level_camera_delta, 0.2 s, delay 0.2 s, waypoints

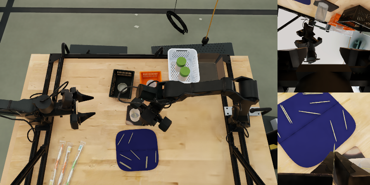R 19 913 241, -41 83 -38, -78 -11 61, 1. L -206 864 304, 97 17 17, -22 28 93, 80. Camera 1023, 0 92 39, 100 1 0

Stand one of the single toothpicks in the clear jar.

R465457558460533532499
